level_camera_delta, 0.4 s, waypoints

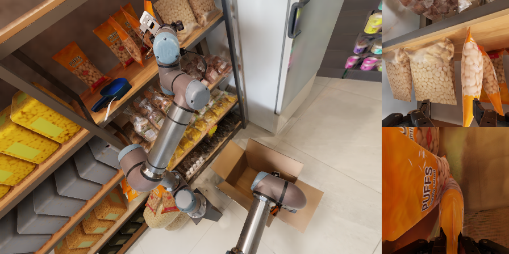R 243 1568 334, 29 95 9, -61 11 78, 15. L -209 268 736, -19 17 97, -98 0 -19, 64. Camera 1805, -28 78 56, 94 34 0

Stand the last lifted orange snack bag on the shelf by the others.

R475373502501500500499 L511514490500505500500
